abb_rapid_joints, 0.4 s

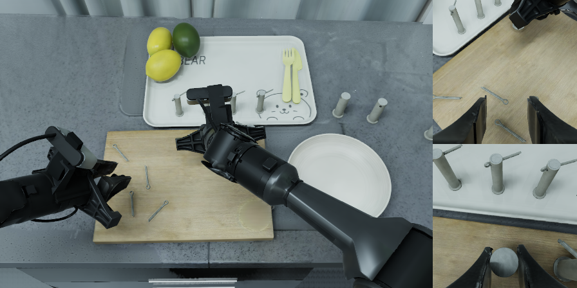R joints 49 114 -95 -32 47 53, 405 27 67, 62 11 -78, 19 -98 1, 19. L joints 1 63 -47 -46 49 66, 278 182 139, 54 -51 -67, -69 -72 -1, 29. Camera 5 11 705, 51 2 -86, 3 -100 -1
T_ROB_R: MoveAbsJ [49.3,114.4,-95.5,-31.9,47.3,53.0], vmax, fine, tool0;
T_ROB_R: g_MoveTo 18.7;
T_ROB_L: MoveAbsJ [1.3,62.6,-47.2,-45.9,49.3,66.5], vmax, fine, tool0;
T_ROB_L: g_MoveTo 29.0;

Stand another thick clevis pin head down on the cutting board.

T_ROB_R: MoveAbsJ [49.4,114.2,-95.6,-32.4,47.1,53.0], vmax, fine, tool0;
T_ROB_R: g_MoveTo 0.0;
